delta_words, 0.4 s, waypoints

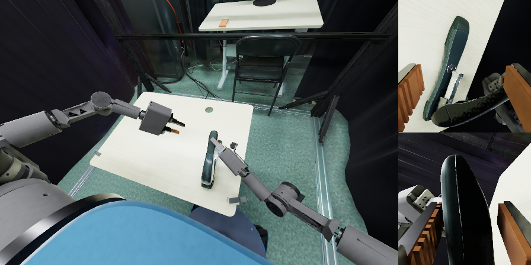R -7 479 268, -60 -12 80, 21 93 30, 32. L -156 465 338, 75 67 -1, 66 -74 14, 46. Base. Head 27 60. Camera 625, -12 83 55, 99 15 0

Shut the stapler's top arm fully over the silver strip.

R right 4 down 19 away 12 tipnear 8 cw 2 tipleft 2 close 1 L right 0 close 1 B500500500
